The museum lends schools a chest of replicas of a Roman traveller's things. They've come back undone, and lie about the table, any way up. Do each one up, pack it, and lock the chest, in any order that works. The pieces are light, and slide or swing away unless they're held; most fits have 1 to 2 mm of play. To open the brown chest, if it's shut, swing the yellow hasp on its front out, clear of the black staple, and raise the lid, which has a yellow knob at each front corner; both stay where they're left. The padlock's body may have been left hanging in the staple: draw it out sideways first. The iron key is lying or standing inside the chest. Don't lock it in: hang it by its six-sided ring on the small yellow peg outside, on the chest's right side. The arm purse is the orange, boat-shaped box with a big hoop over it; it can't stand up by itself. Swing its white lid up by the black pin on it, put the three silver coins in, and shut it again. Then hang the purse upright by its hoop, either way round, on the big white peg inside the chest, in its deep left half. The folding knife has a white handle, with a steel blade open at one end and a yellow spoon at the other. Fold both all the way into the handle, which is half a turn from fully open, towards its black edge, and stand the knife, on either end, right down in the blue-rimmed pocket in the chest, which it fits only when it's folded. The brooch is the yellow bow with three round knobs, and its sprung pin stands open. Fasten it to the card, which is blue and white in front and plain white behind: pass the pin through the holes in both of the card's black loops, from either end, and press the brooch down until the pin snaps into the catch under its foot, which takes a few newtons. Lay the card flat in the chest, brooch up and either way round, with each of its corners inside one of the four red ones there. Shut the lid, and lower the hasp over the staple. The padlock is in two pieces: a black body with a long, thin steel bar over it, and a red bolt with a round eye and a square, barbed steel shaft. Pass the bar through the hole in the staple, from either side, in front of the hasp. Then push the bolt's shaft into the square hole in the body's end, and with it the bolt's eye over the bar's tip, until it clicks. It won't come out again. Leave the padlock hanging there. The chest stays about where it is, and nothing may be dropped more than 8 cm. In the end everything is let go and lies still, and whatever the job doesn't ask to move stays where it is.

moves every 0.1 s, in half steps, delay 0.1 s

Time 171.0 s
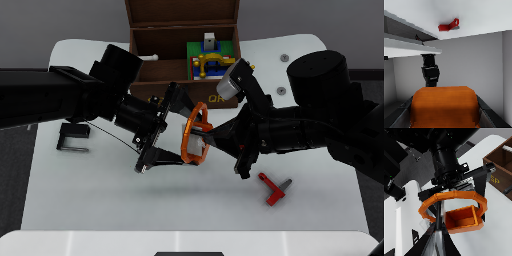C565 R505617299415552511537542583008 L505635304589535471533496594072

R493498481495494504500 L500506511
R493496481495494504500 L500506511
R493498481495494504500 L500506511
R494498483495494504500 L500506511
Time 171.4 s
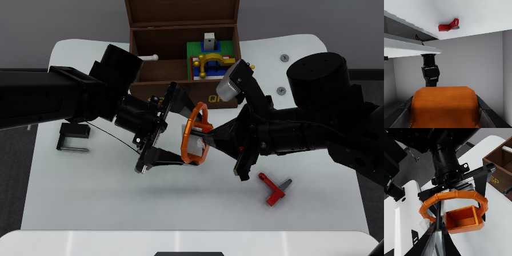C565 R505617299415552512537542583008 L505635304589535471533495594072

R494498483493494505500 L499506509
R494498483493494505500 L499506509
R494498483493492505500 L499506509
R494498483495492504500 L499506509
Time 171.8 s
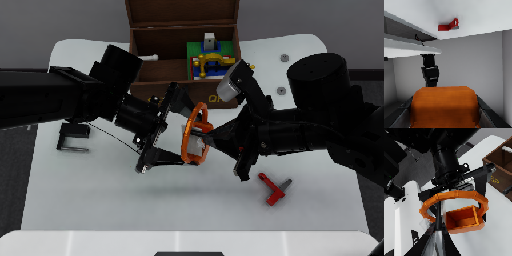C565 R505617299415551512537542583008 L505635304589535471532495594072

R493496481495492504500 L499506509
R493496481495494504500 L498506507
R493498481494494502500 L500506506
R493498481492492503500 L500504504
R493496481493492505500 L500504504
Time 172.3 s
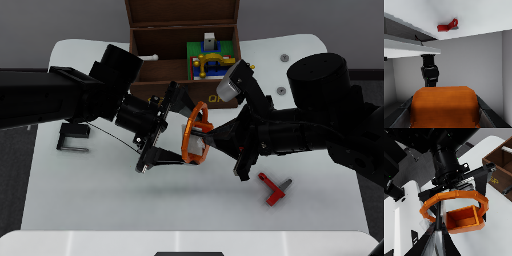C565 R505617299415552512537542583008 L505635305589536472532495595072

R493496481493492505500 L500504504
R493496481493492505500 L500504504
R493496481493492505500 L500504504
R493496481493492505500 L499504503
R493496481493492505500 L499504503
R493496481493492505500 L499504503
R494496483495494504500 L499504503
R496498489 L501504502
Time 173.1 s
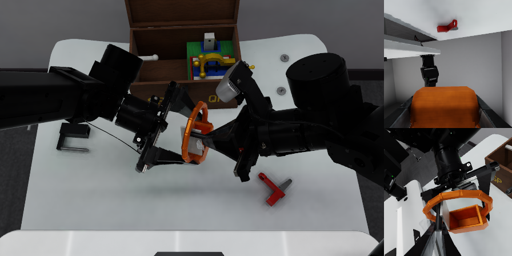C565 R504617297415551509535544583008 L505635305589536472532495595072

R497498492
R498498494
R498498494
R499496496
R499496496
R499496498
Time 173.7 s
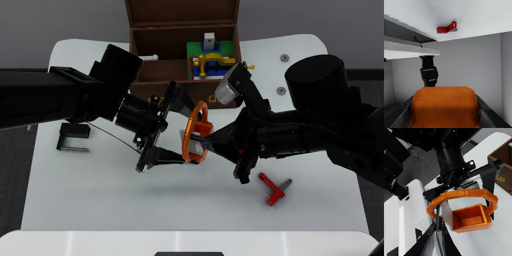C565 R504617297414551508535545582008 L505636305589537473531495595072

hold
hold
hold
R497498492
R495498487
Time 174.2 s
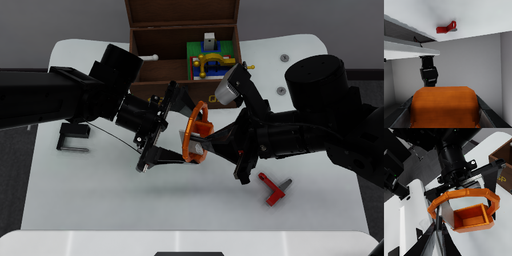C565 R504617296414551507534545583008 L505635305589537473531495595072

R497498491
hold
R498498501502500499514
R498498501502500499508
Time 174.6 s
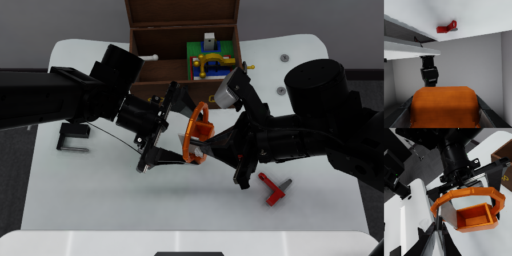C565 R504617295414550507534546582013 L505636305589537473532494595072

hold
R500500506
R500500506
R500500506
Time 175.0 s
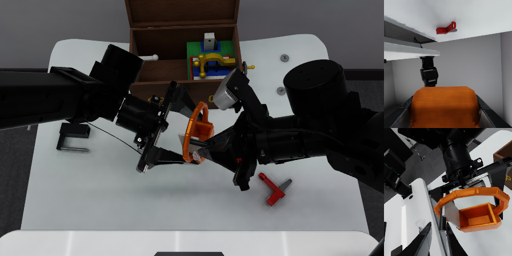C565 R504617294414550506533546582017 L505636305589537473531494595072

R500500506
R502502512502502499505
R506502517502502499505
R518496515
R528492513506504498500
R530490512505506496500 L500498496
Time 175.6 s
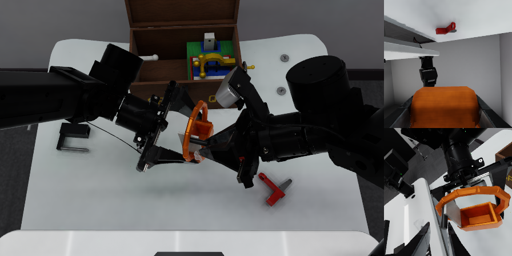C565 R505615294413549504530547583022 L505636305589537473531495595072

R519496512505506496500
R517500513505506496500
R521502516504508494500
R523500517504508494500
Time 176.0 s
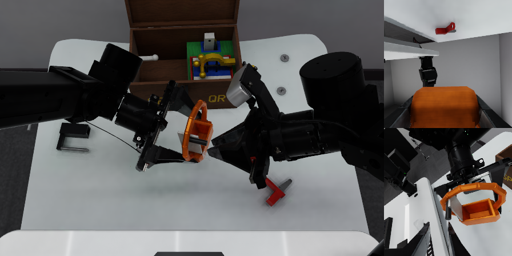C565 R508613293412548503529547583022 L505636306589537474530495595072

R523500515504508494500
R523500515504508494500
R521502516504508494500
R514504516504508494500
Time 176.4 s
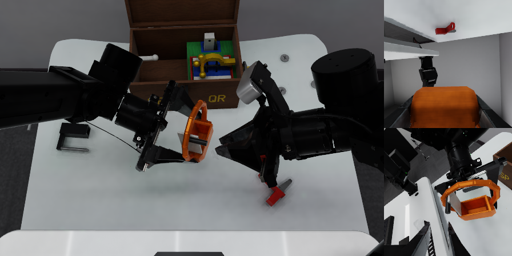C565 R510612293412548503529548583022 L505636306589537474530495595072

R510508515504508494500
R509508518504508494500
R509508518504508494500
R509508518504510494500
R508508516504510494500
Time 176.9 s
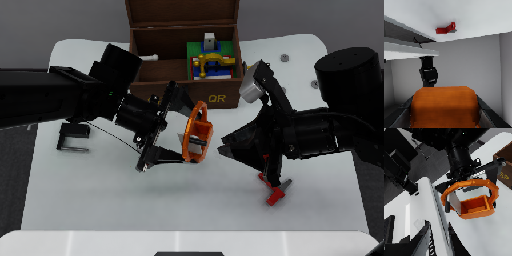C565 R511612293412548503529548583022 L505636305589537473531495595072

R509508518504510494500
R509510518504510494500
R509512518504510494500
R510512520504510494500
R510510520506510493500
R510510520504510494500
R510510520504510494500
R534516534502516482518
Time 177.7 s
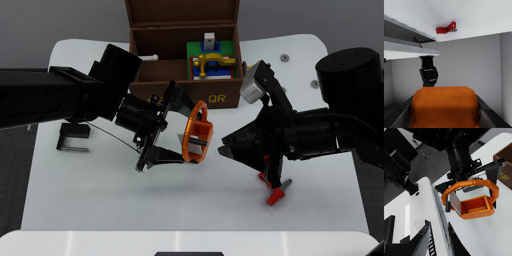C565 R511611293412548503529548583022 L505636305589537473531495595072

R559522551499520468518
R560524546499520468510
R557540549499516468500
R556550558499516468500
